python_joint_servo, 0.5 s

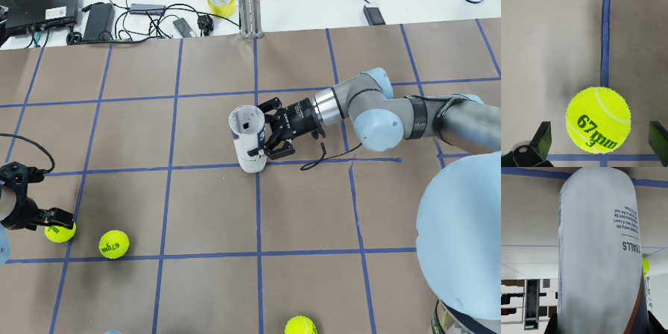R joints 90 -57 101 -112 -23 65, 557 14 131, -17 92 -34, -98 -18 0, 73. L joints -53 -92 -136 -41 89 37, 384 491 60, 1 0 -100, 0 -100 0, 87. Camera 187 -29 799, 41 5 -91, -2 -100 -6
right.servo_j([1.578, -0.992, 1.771, -1.959, -0.399, 1.131])
right.gripper.move(0.073)
left.servo_j([-0.927, -1.602, -2.370, -0.718, 1.558, 0.645])
left.gripper.move(0.087)

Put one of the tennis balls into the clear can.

right.servo_j([1.578, -0.986, 1.773, -1.959, -0.404, 1.131])
right.gripper.move(0.034)
left.servo_j([-0.927, -1.668, -2.398, -0.626, 1.558, 0.645])
